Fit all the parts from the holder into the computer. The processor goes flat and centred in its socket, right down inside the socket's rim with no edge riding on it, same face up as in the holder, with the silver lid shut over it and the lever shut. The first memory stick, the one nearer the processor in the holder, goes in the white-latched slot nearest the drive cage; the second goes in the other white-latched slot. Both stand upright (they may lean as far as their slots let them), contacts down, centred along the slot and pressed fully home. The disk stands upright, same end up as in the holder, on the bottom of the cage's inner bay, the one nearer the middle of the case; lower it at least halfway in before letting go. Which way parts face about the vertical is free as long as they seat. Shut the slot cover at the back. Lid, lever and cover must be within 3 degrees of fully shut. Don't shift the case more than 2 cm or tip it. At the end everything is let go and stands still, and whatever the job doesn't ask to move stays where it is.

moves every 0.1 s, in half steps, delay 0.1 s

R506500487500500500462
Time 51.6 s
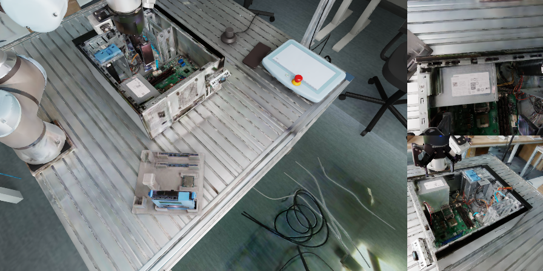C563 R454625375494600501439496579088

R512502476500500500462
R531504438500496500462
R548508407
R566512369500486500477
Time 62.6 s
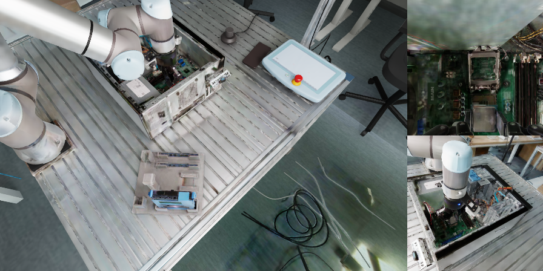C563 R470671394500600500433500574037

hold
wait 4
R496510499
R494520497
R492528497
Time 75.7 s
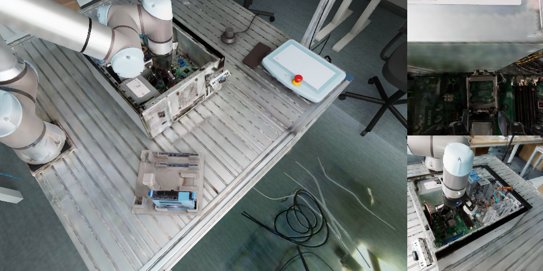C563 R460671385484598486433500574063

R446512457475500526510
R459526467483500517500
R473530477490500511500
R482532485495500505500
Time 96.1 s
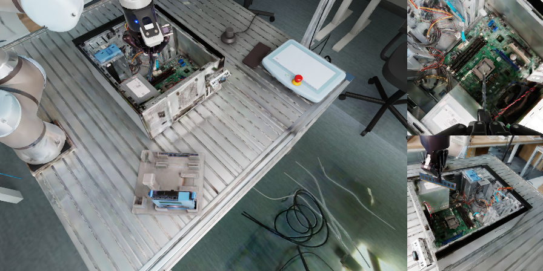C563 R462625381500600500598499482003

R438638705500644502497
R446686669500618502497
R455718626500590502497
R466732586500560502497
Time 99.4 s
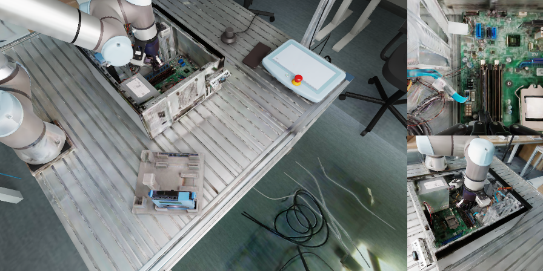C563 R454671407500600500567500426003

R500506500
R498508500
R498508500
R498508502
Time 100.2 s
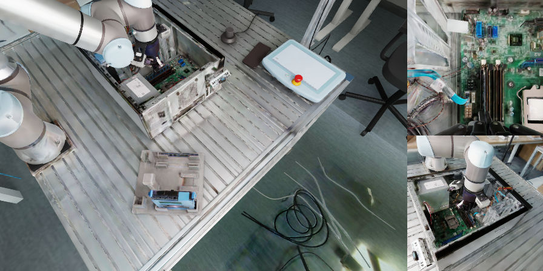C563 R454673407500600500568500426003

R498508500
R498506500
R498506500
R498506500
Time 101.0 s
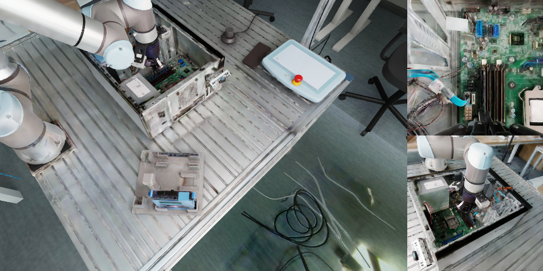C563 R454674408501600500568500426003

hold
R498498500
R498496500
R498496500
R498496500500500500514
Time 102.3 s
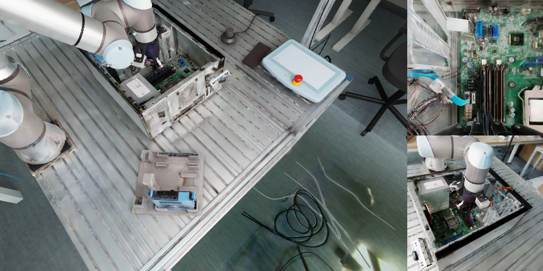C563 R454674407500600500568500426006

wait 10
R500484500
R500468500
R500422500
R502378500
R500334498
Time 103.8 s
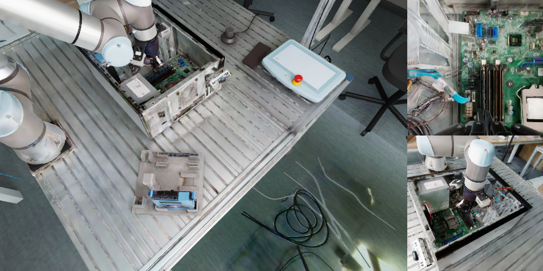C563 R454669407500600500568500426006

R500302498
R509290471500478500494
R515288446500460500514
R528324405500426500518
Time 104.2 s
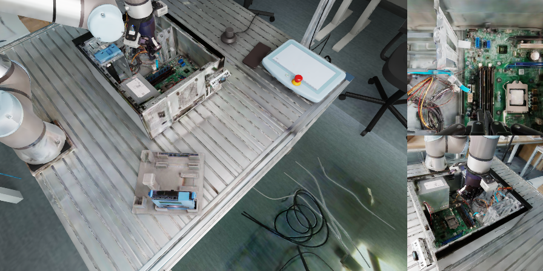C563 R455643405500600500573500431003

R536362370500400500519
R544410345500380500523
R549446330500368500509
R552470322500362500500
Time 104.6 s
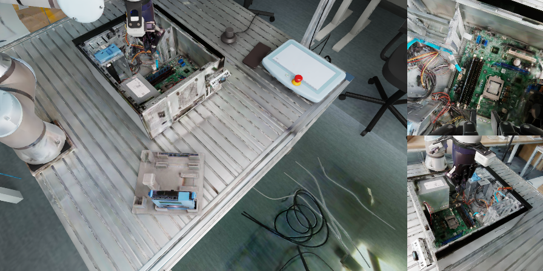C563 R459630391500600500593500463024

R553484316500358500500
R554494310500354500500
R555496304500350500500
R558498297500344500500
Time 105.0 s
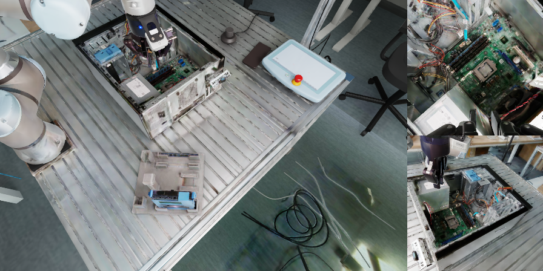C563 R466628370500600500598500520024

R559500293500340500500
R560500287500336502500
R563502281500332502500
R566526276500328502500
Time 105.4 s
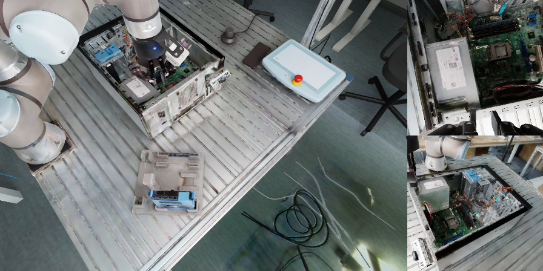C563 R471629353500600500579500561024

R566546272500324500500
R558598295500342500500
R552646318500362500500
R538682356500392500500
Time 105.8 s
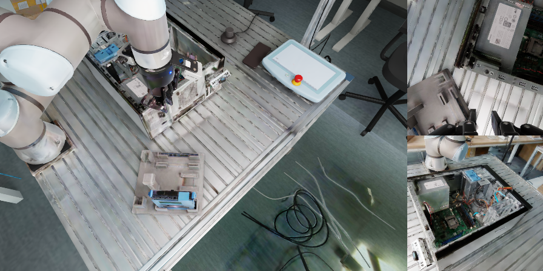C563 R478633333500600500537500593024

R523708398500424500500
R512694437500452500500
R503668468500476500500
R498626486500488500500
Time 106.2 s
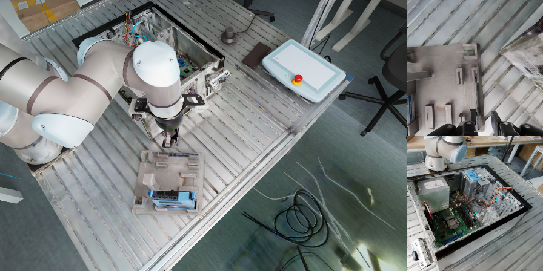C563 R481656321500600500506500600024

R497592493
R498558498
R498534498
R498518500
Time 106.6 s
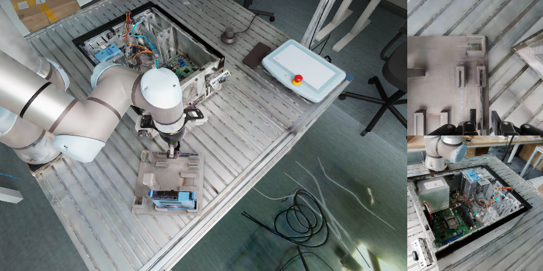C563 R481667320500600500504500600024

R498510500
R498506500
hold
hold
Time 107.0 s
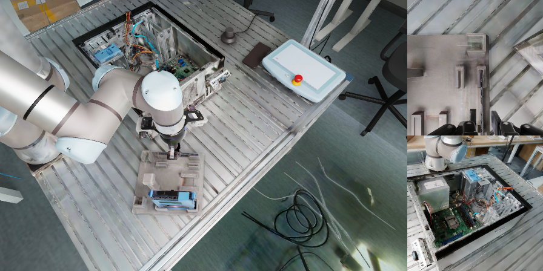C563 R481668320500600500504500600024

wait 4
R502514500
R502528500
R502542500
R502550500
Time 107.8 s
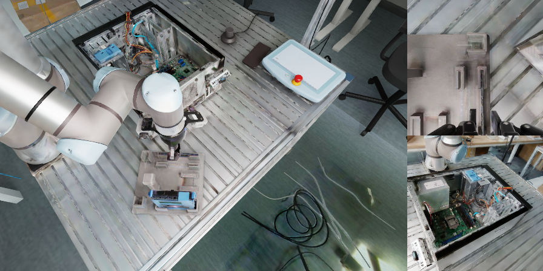C563 R481670320500600500504500600024

R502548500
R502544500
R500532500
R500520502
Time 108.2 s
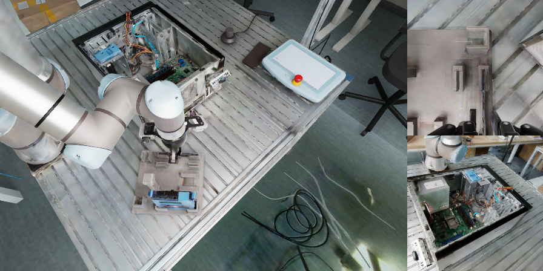C563 R481676320500600500504500600024

R500512502
R500506502
hold
hold
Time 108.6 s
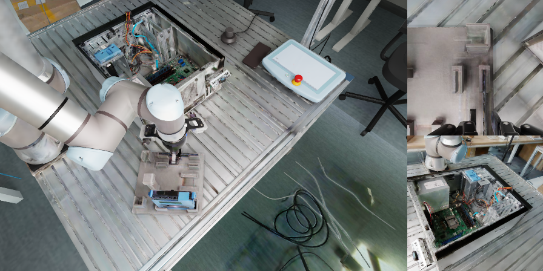C563 R481677320500600500504500600024

hold
hold
R502500500500500500476
R500500500500500500476
R500500500500500500476
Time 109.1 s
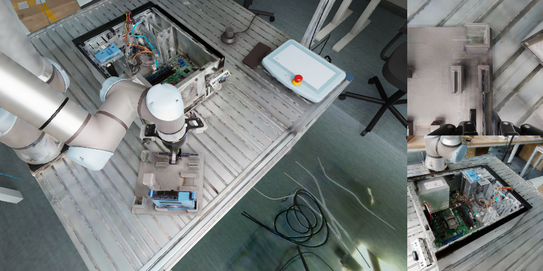C563 R481677320500600500504500600023

hold
R500498498500500500491
hold
hold
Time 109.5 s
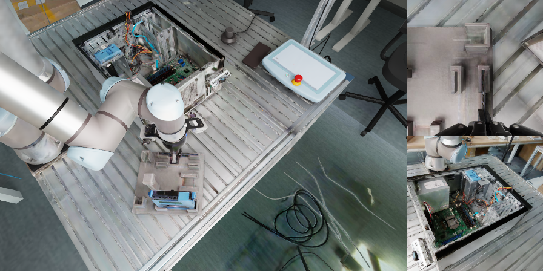C563 R481677320500600500504500600003

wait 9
R500486500
R500470500
R500424502
R500382502
R500340502
R500308502
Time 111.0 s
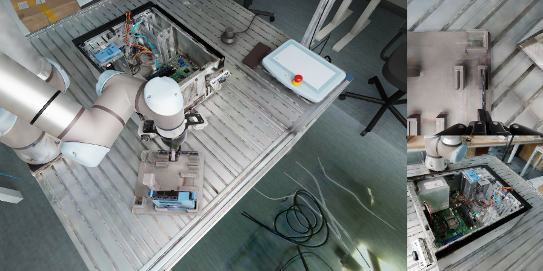C563 R481667320500600500504500600003

R497290508500506500497
R493280517500512500497
R481296554500542500497
R471316588500570500497
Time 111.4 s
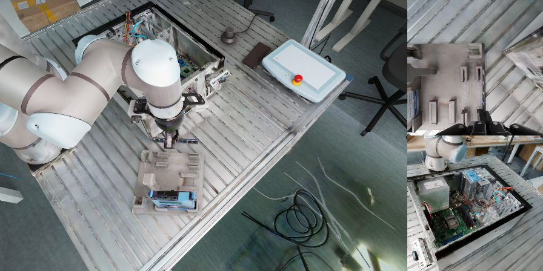C563 R481639322500600500511500599003

R461364623500598500497
R456406645500618500497
R451446660500630500497
R450472666500636500497
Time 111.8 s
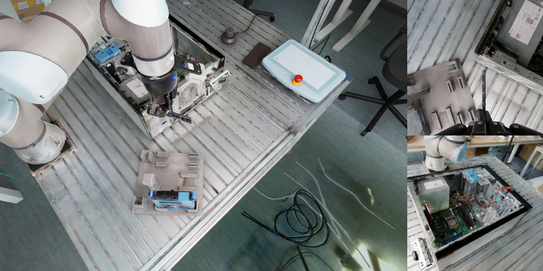C563 R476626338500600500553500585003

R449486670500638500497
R449496674500642500497
R446500678502644500497
R444502681502648500497
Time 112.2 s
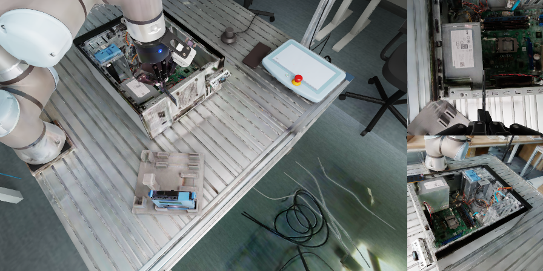C563 R471624357501600500589500546003

R443502685502650500497
R442502689502654502497
R442510693502658502497
R441516697500660502497
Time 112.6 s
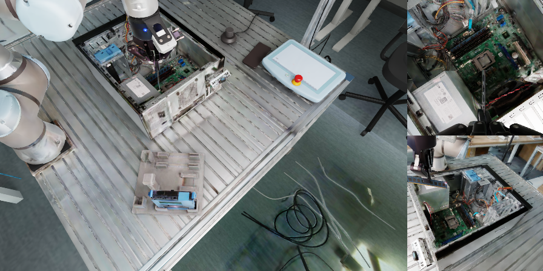C563 R465624376500600500600500495003

R444554693500658502497
R444590691500656500497
R453642660500630500497
R461686627500604500497
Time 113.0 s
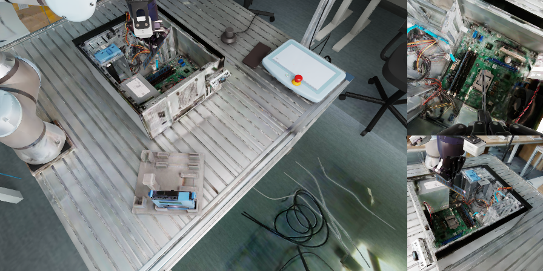C563 R461631394500600500584500445003

R469710590500574500497
R477714553500544502497
R483688528500522502497
R488664512500510502497
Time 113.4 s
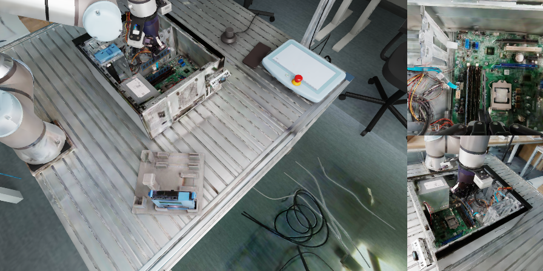C563 R458655403500600500568500427003

R491624505
R493592503
R494560501
R496538501
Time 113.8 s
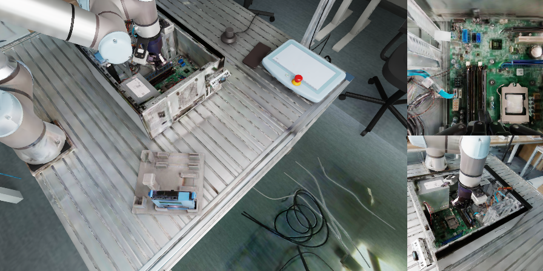C563 R458667403500600500567500426003

R496522501
R496514501
R496508499
R496506499
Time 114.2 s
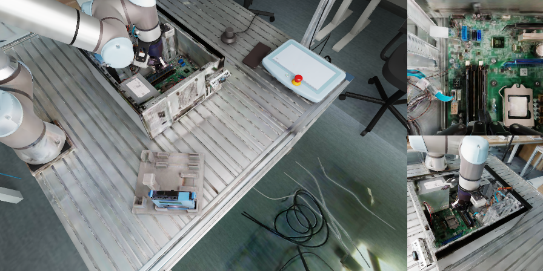C563 R458669403500600500567500426003

R496504499
R498504500
hold
hold
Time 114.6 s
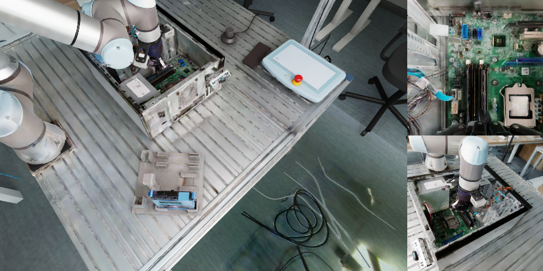C563 R457670403500600500567500426003

hold
hold
hold
R500500502
R500504502
R500504502
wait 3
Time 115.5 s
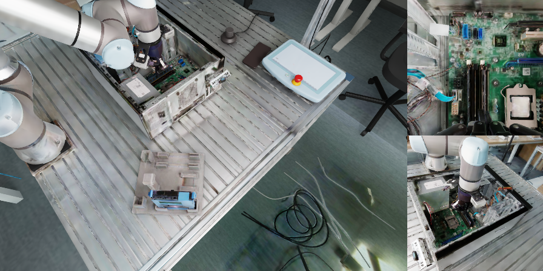C563 R457670403500600500567500426003

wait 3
R500502498
R500504498
R500506498
R500504498
R500506498
R500506500
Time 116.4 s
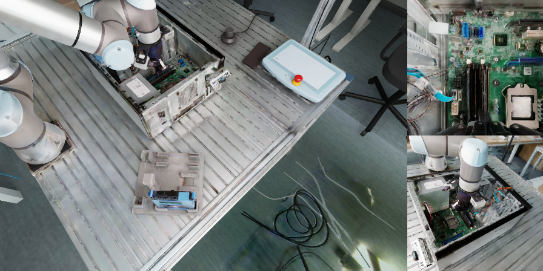C563 R457671403500600500567500426003

R500506500
R500506500
R500506500
R500508500
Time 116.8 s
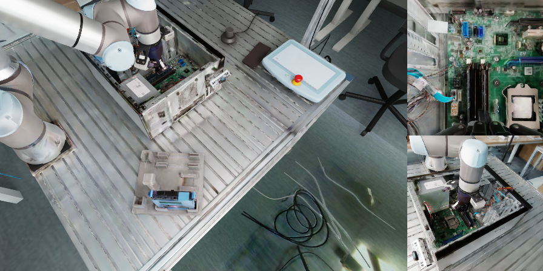C563 R457672403500600500567500426003

R500506500
R500506498
R502506498
R502506498
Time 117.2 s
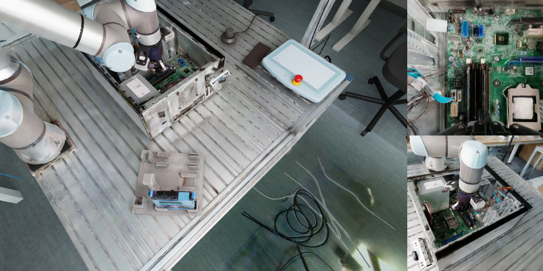C563 R457672403500600500567500426003

R502508498
R502506498
R502506498
R500506500
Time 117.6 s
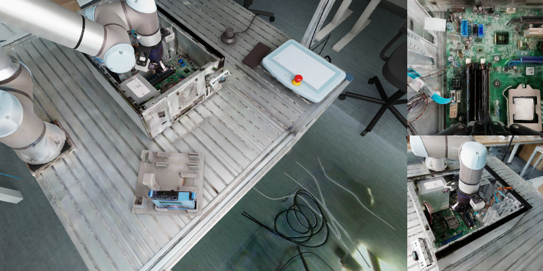C563 R457673403500600500567500426003

R500506500
R500506500
R500506500
R500506500
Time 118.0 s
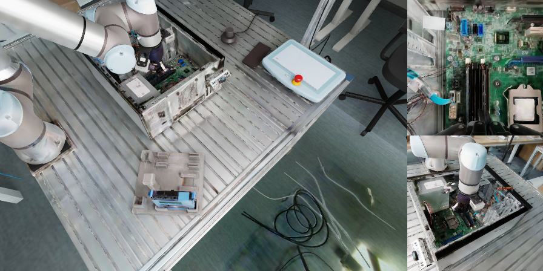C563 R457674403500600500567500426003

R500506500
R500500500
hold
R498498500
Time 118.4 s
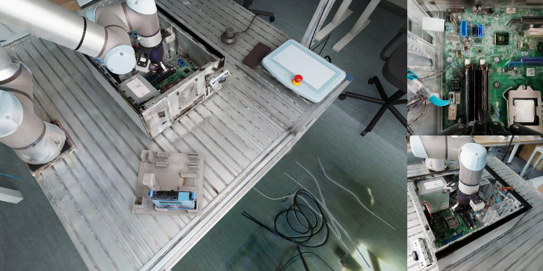C563 R458674403500600500567500426003

R498496500
R498496500
R500496500500500500514
hold
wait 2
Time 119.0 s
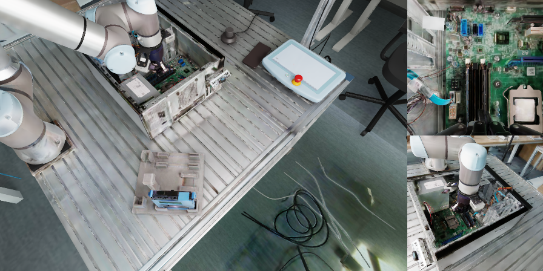C563 R457674403500600500567500426015

R500496500500500500491
R500498500500500500489
R500498500500500500489
R500500500500500500489
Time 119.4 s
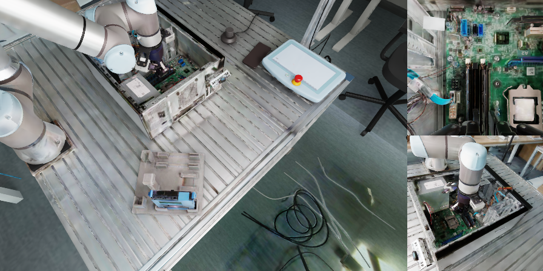C563 R457674403500600500567500426007

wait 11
R500486500
R500470500
R500426500
R502384500
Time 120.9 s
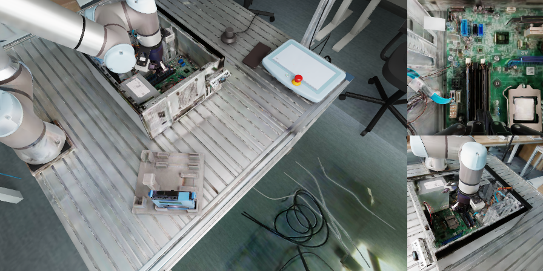C563 R457672403500600500567500426006

R502342500
R500312500
R504296478500488498494
R507290459500478498514
